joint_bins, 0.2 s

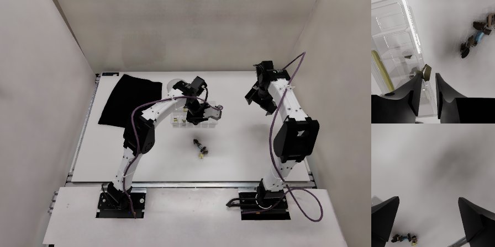R joints 2 106 100 -68 17 44, 388 -316 166, 29 -29 -91, -70 -71 1, 86. L joints -39 129 120 -66 22 62, 356 -30 100, -3 -44 -90, -97 23 -8, 21. Camera -183 23 954, 52 1 -85, 0 -100 -1

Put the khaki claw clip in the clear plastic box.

128 128 128 128 128 128 254 128 129 126 134 125 120 41
